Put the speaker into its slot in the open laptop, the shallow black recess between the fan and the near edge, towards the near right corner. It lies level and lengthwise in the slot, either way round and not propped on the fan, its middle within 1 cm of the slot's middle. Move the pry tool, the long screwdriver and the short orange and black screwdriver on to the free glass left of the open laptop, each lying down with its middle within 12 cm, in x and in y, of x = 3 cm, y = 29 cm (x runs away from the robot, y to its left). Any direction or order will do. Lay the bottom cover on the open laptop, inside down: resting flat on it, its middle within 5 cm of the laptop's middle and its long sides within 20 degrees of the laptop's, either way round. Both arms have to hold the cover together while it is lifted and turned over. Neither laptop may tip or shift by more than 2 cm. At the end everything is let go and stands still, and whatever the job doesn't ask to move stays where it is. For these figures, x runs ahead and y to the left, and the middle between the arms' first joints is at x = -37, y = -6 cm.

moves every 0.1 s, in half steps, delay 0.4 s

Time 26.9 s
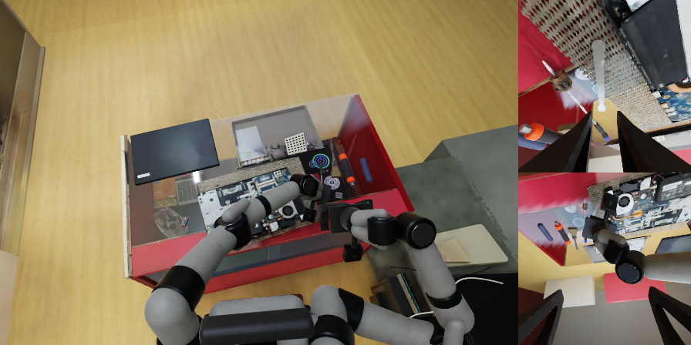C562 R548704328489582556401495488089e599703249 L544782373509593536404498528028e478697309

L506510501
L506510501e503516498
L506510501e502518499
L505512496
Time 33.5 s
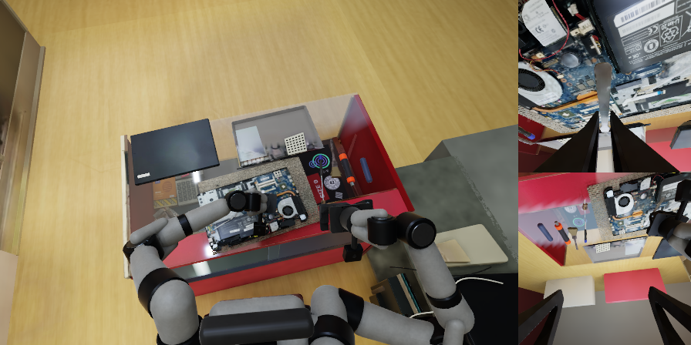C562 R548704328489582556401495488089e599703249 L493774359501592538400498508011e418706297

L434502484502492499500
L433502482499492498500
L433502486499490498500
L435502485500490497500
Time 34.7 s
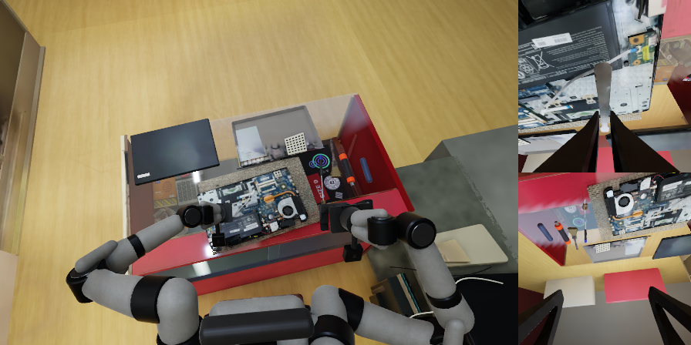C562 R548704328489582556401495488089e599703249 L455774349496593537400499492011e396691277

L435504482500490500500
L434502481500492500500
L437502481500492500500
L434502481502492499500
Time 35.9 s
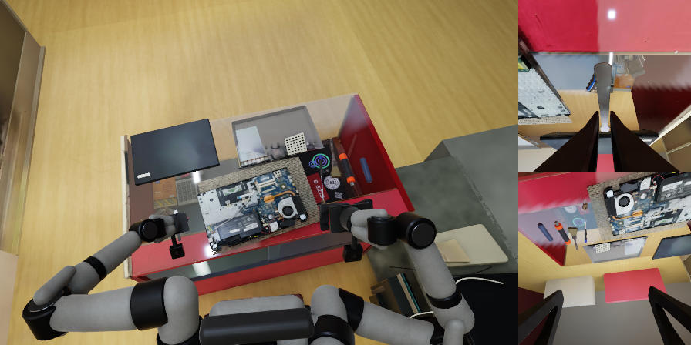C562 R548704328489582556401495488089e599703249 L417774339491593537403500476011e390674259

L435518482500494500500
L435532482500496500500
L442530485
L451538486
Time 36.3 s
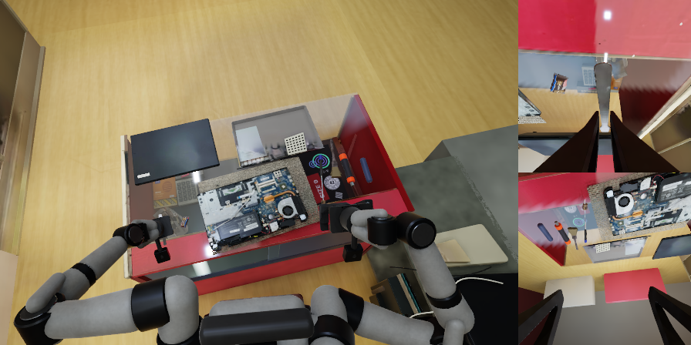C562 R548704328489582556401495488089e599703249 L404774335489593536404500470011e390671255

L453546492502498499500
L459546490
L486542495
L498540504
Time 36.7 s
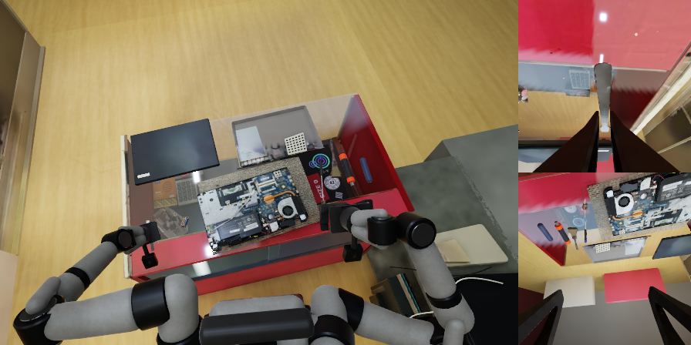C562 R548704328489582556401495488089e599703249 L393779331488593534405499468011e390672254

L501526504502500499514
L501512502502500499513
L498502504503500500508
L498500504
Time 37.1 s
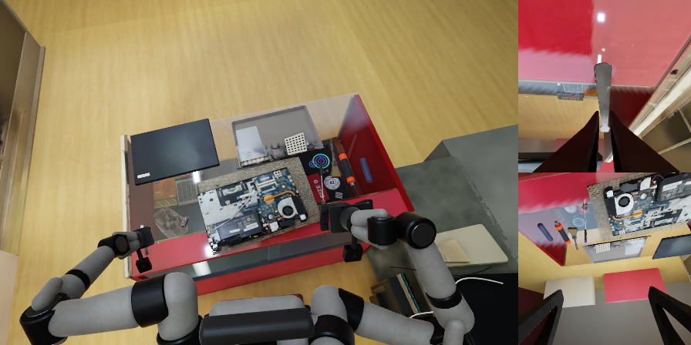C562 R548704328489582556401495488089e599703249 L386788330487593534406499467011e389676256

hold
hold
L500476500
L500452500
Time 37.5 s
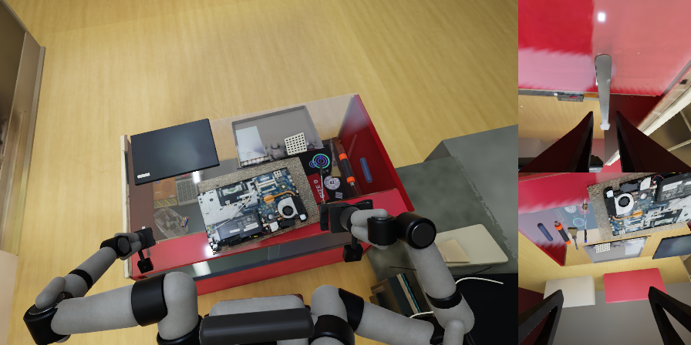C562 R548704328489582556401495488089e599703249 L386790330487593535406499467023e389678257

L500434503
L495430504
L498458501
L496484498
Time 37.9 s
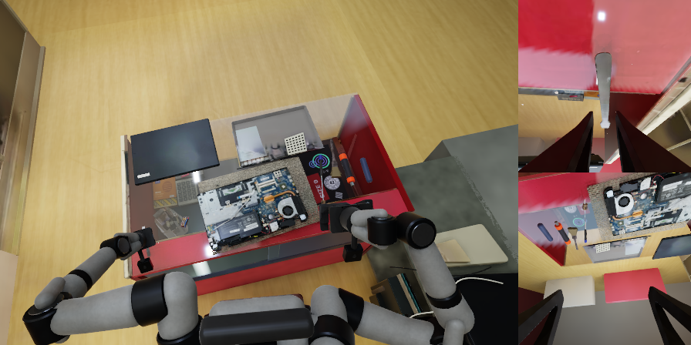C562 R548704328489582556401495488089e599703249 L386788330487593535405499467023e389677256

L499500496
L502502496
L502502496
L502500496
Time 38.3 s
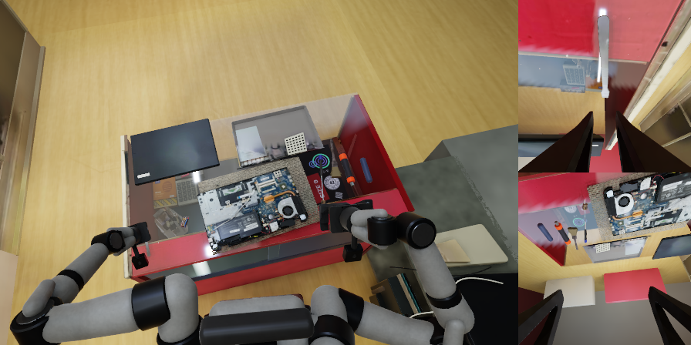C562 R548704328489582556401495488089e599703249 L385777331487592537405500468023e390670253

hold
hold
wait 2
R501500502e500500500
R505500506500502503500e501500502
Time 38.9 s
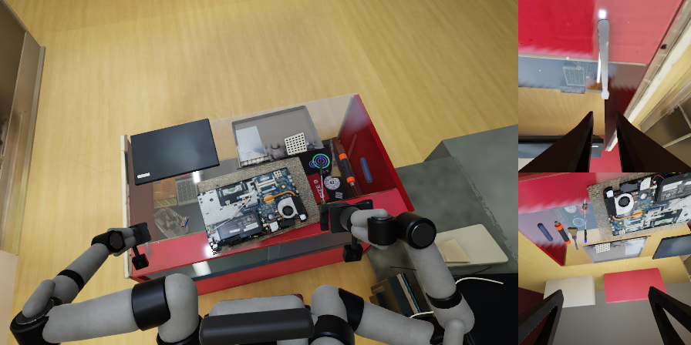C562 R548704328489582556401495488089e599703249 L386778330487592536405500468023e390670253

R511498515501504504500e501502504
R516496525500508507500e500502507
R521490532503510510500e503502510
R526490540504512512500e503502510
R533492545502512513500e502504513
R536492550503514515500e502504516
R540492555505516516500e502504516
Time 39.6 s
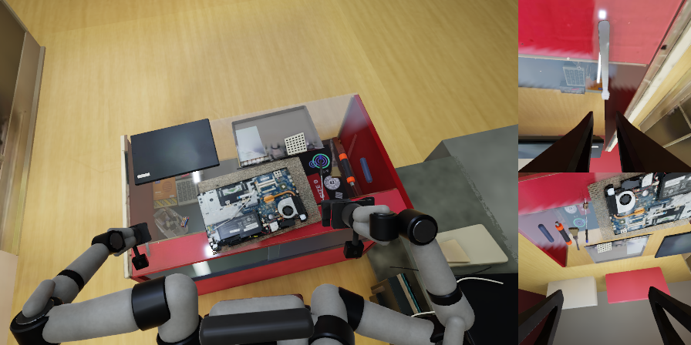C562 R549704330489582556401494490089e599703250 L386778330487593536405500468023e390670253

R545492559505518516500e503504518
R551498564503518518500e504504522
R551500567503518518500e502504523
R555502569504518519500e502502526
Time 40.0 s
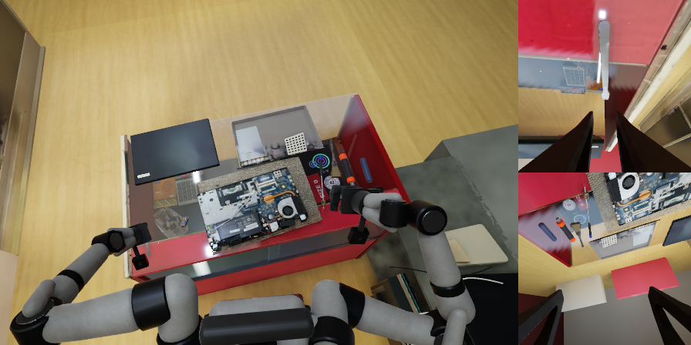C562 R555704339487581558401485498089e600704252 L386778330487593536405500468023e390670253

R555506569505518516500e502502526
R557514572505520516500e501502529
R553520570502518516500e499502530
R553524570503518515500e499500533
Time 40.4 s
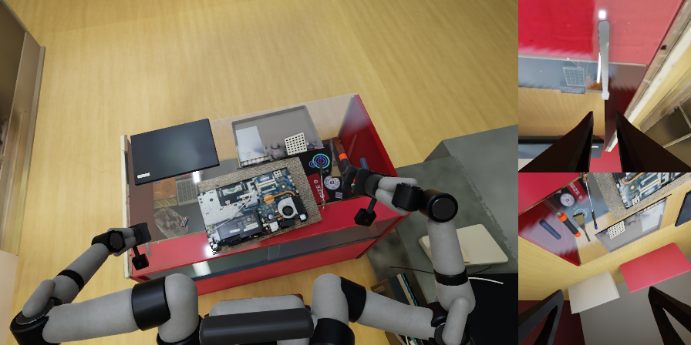C562 R565705351485579560404473510089e600705256 L386778330487593536405500467023e390670253

R550528570504516512500e499500533
R544536567503514510500e497498534
R538542563500514507500e496496535
R533546560499510506500e494494536
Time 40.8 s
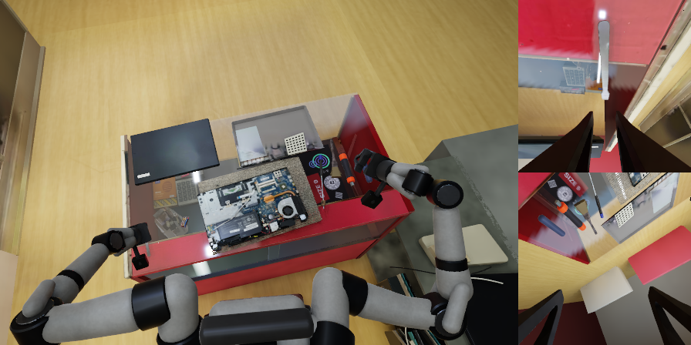C562 R577711367484576562411461524089e601705263 L386778330487593536405500467023e390670253

R527550557500508503500e494492536
R519552553500506500500e493492535
R510552547500502497500e492490533
R506556543501500494500e490488534
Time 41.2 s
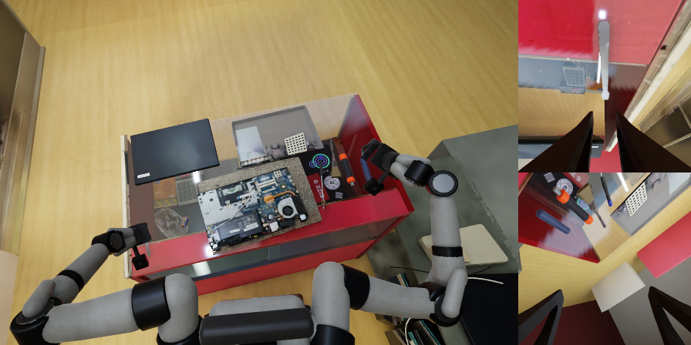C562 R586722380485576563416457533089e600705269 L386778330487593536405500467023e390670253

R500556537500498493500e489486533
R495554531499494491500e487484534
R492550526499490486500e486482532
R488546521500488483500e487480529
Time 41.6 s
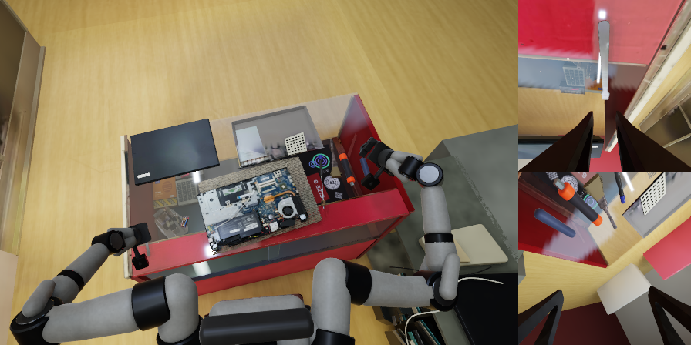C562 R589735388487578561417458537089e599703276 L386778330487593536405500467023e390670253

R485544516498486484500e487480529
R485544511498482484500e486480528
R486538508499480481500e486478525
R487532502500480480500e486476522
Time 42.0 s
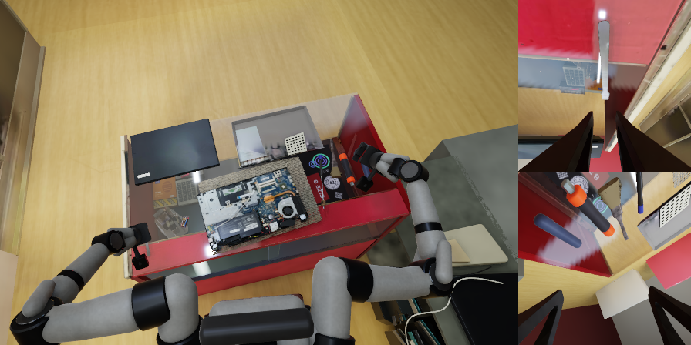C562 R588751394492581558411468533089e596700283 L386778330487593536405500467023e390670253

R490526500500478480500e488476518
R495524496498478480500e487478519
R496522495499478481500e487478517
R494516495500478483500e488478514
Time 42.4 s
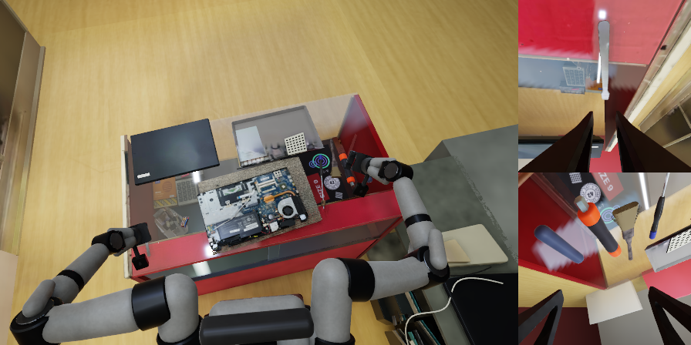C562 R585763394496584554404481522089e593696288 L386778330487593536405500467023e390670253

R499514491497478482500e489480513
R503510493497480482500e488482511
R503508493498482484500e490482510
R503506493498484487500e491484509
